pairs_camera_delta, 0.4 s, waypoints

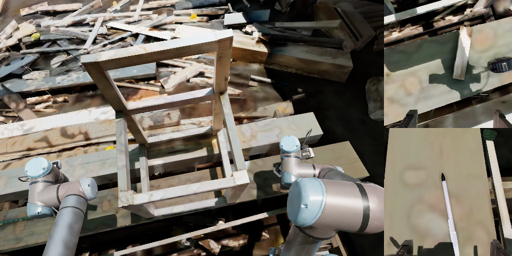R 503 203 1266, 37 45 81, 11 85 -52, 88. L -539 281 1135, -6 48 88, -99 -14 1, 87. Camera 1977, -11 -53 -84

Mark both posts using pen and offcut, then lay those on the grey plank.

R: position x=+0 y=+0 z=+0 | L: position x=-55 y=+120 z=+100 rotation rx=-12.6 ry=+8.1 rz=+4.7
